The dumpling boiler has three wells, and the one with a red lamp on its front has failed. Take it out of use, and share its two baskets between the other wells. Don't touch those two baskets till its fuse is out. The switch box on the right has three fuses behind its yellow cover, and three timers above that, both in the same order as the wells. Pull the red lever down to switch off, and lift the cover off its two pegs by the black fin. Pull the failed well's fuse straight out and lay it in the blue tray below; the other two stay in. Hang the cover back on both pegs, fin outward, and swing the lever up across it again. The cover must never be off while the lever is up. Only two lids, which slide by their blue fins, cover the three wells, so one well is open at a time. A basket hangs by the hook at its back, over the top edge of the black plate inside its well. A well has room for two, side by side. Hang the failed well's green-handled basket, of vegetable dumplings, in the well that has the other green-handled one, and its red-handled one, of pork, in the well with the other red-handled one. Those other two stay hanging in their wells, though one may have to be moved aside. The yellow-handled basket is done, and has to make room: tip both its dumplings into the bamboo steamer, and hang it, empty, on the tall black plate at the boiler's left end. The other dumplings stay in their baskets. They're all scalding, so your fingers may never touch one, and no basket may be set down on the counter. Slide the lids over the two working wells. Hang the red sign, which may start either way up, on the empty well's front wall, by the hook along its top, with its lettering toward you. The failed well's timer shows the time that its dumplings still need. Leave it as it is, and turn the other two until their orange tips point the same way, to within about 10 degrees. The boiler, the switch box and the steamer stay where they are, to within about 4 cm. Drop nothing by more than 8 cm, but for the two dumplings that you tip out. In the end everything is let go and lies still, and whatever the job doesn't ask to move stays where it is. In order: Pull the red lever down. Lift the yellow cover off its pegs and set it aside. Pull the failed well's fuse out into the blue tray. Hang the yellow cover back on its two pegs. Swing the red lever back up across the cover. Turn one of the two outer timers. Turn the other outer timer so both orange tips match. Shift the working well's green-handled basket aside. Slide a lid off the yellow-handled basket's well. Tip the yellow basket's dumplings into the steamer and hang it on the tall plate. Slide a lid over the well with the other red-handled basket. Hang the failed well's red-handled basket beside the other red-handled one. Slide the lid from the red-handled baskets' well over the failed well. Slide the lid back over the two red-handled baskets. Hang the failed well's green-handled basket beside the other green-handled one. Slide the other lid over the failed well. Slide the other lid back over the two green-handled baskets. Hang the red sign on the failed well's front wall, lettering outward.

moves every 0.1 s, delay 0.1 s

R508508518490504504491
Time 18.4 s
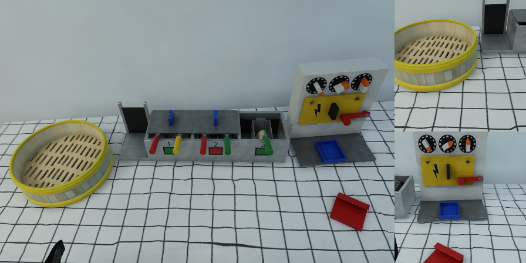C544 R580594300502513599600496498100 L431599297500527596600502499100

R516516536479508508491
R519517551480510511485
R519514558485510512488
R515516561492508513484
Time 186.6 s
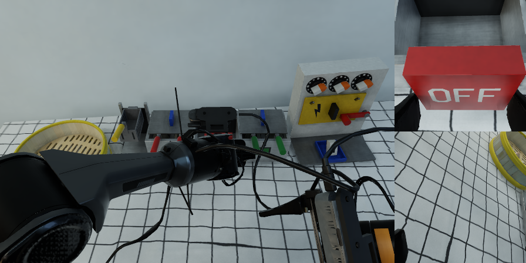C544 R518603296413545520488442580085 L505623360504573568600499495062

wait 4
L499502504
L498504508499499500490
L498507511
L496511512498499501490
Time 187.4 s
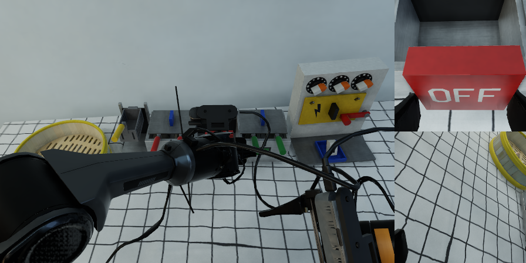C544 R518603296413545520488442580085 L505622362505573569600498495062

L496515508498499501490
L497516504
L498517502503499500490
L500517502509500500490
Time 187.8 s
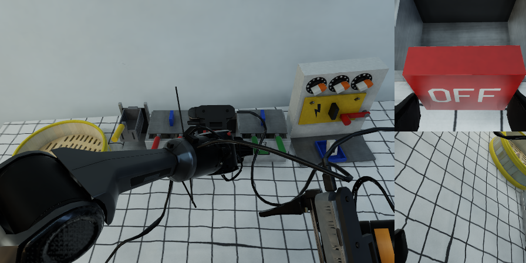C544 R518603296413545520488442580085 L504625365502573568600499497062

L500514500507500500490
L501511500503501499490
L500508500
L500506500
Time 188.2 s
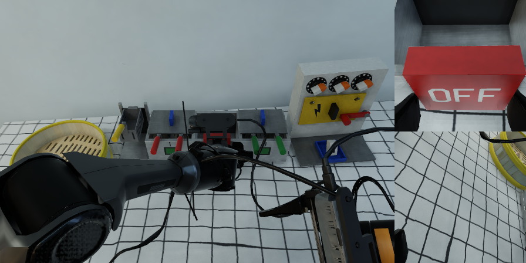C544 R518603296413545520488442580085 L504627365502567574600499497062

L499506500
L499506500
L499506499
L499505499
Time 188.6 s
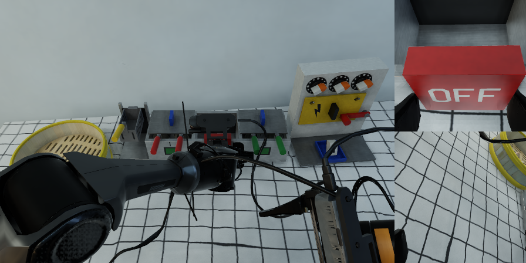C544 R518603296413545520488442580085 L504628365504568574600499496062

L498503499
hold
hold
hold
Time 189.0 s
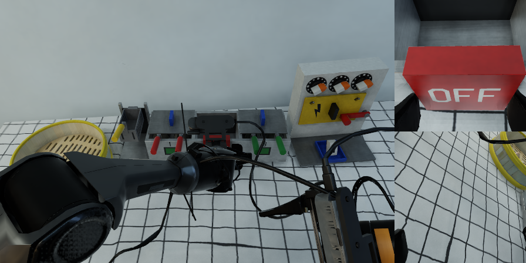C544 R518603296413545520488442580085 L504629365503568573600499497062

hold
R511499509498514505500 L501500500501500500521
R523497517496527510500 L501500500500500500521
R533496526495537514500 L500484482500500500513
R539494532496541515500 L498469465
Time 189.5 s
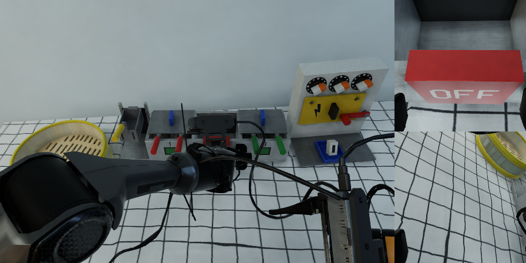C544 R522603298414540532505445583085 L504629364503568573600499496081

R543493535495542516500 L493457452500502501500
R546493536494542516500 L488453448499504501500
R549494537492541517500 L479456447498507501500
R550494536491540518500 L474460448498508501500
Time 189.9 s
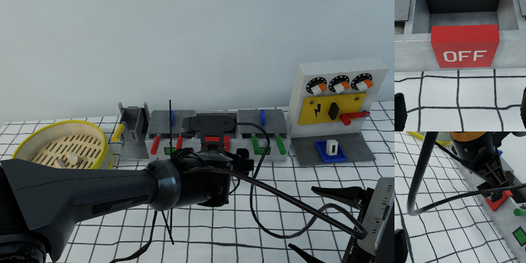C544 R535601308431529566552456573085 L502616350507569572600498492081

R550495534490538519500 L471462448498509501500
R550495533489537520500 L470464448498510500500
R545496529489533520500 L467465449499511498500
R539495527490529519500 L464467450500512497500
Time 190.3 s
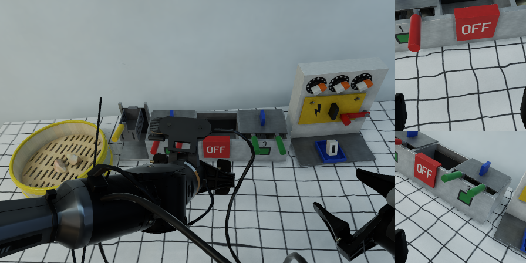C544 R551600319460527587586479546085 L492602333515570570598498481081

R528495521493521514500 L461471453501511496500
R520496516495515509500 L458473455502511495500
R511499509496508504500 L453478460504509494500
R505500506498503501500 L448482465505507494500
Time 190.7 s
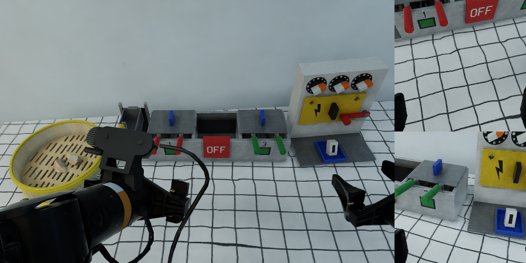C544 R561597325477528593597498525085 L478592317526568569595494470081

R501500504 L444488472507501495500
R500499504 L442492477509497496500
R500499504 L440503490506490501500
R500499504 L440512501503485505500
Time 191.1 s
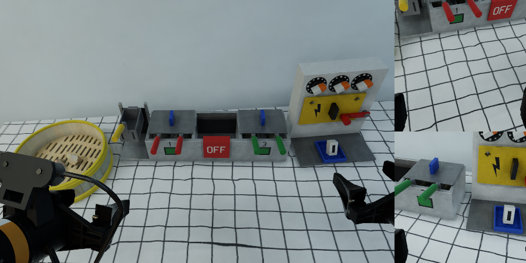C544 R561598326478530593597499524085 L457588308527560575596492472081

R500499503 L447523515494483508500
R501499502 L453529525487483508500
L464531530484487506505
L472528533484491503505
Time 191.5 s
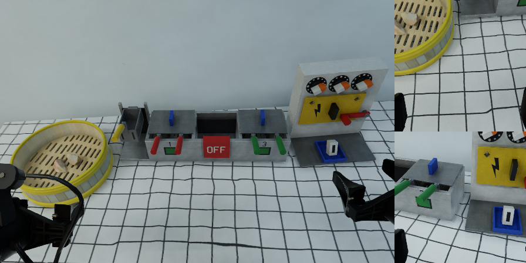C544 R561598326478530593597499524085 L437597311506569572600500493083

L482519528489495501500
L488512522493497500500
L495505513497498500500
L498499509
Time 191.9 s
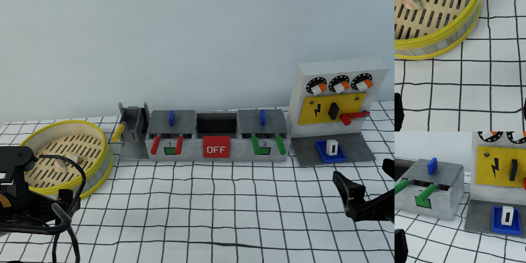C544 R561598327478530593597498524085 L431605318499580560600502499086

L500497506
L500497505
L500497505
L500497505
L500497504
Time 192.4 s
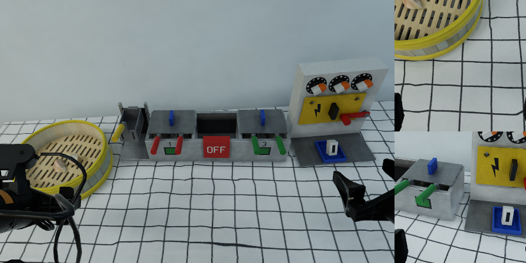C544 R561598327478530593597498524085 L431605319499580560600501500086

L500498503
hold
hold
hold
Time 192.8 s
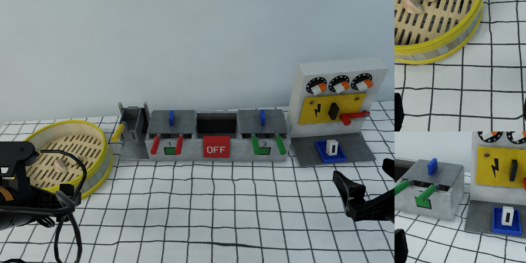C544 R561598327478530593597498524085 L431605320499580561600501500086

hold
hold
hold
hold
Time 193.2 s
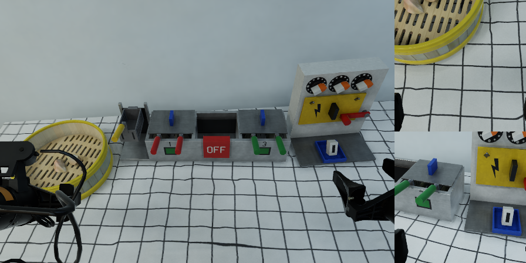C544 R561598327478530593597498524085 L431605320499580561600501500086

hold
hold
hold
hold
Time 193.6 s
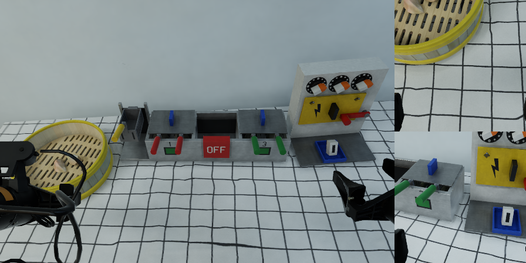C544 R561598327478530593597498524085 L430605320499580561600501500086

hold
hold
hold
hold
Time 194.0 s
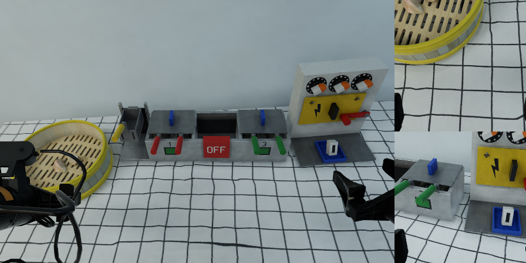C544 R561598327478530593597498524085 L430605320499580561600501500086

done
